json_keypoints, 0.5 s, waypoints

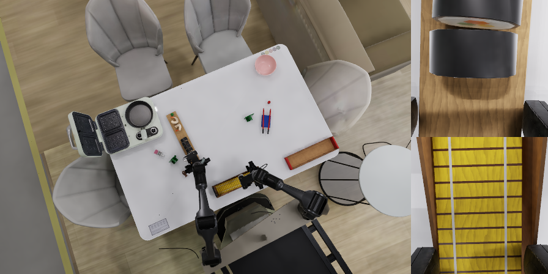R 284 -95 77, 1 1 -100, 100 -2 1, 54. L 480 169 21, 23 1 -97, 4 -100 0, 64. Camera 401 135 1497, 13 -5 -99, -42 -91 -1
{"right": {"points": [283.0, -95.2, 196.9, 246.5, -93.6, 76.7, 320.9, -95.4, 77.1]}, "left": {"points": [452.7, 167.5, 137.6, 482.0, 127.1, 20.7, 478.8, 211.0, 21.0]}}

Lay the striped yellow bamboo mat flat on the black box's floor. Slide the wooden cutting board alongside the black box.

{"right": {"points": [285.5, -96.3, 200.5, 245.6, -95.5, 79.6, 330.7, -97.5, 81.5]}, "left": {"points": [433.0, 164.0, 143.6, 460.7, 136.2, 28.1, 469.7, 178.4, 28.2]}}
